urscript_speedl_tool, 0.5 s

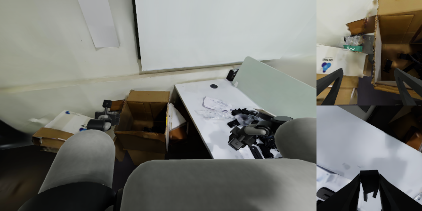R 410 608 295, -17 99 -2, -60 -9 80, 32. L -316 553 458, -13 65 75, 98 19 0, 89. Base. Camera 702, -1 71 71, 100 2 0

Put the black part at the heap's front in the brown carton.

speedl(in_tool([0.063, 0.129, -0.006, -0.12, 0.19, 0.26]), a=5) # right
rq_move(215) # right
speedl(in_tool([0.000, 0.000, 0.000, 0.00, 0.00, 0.00]), a=5) # left
rq_move(2) # left
set_base([0.000, 0.000, 0.000])
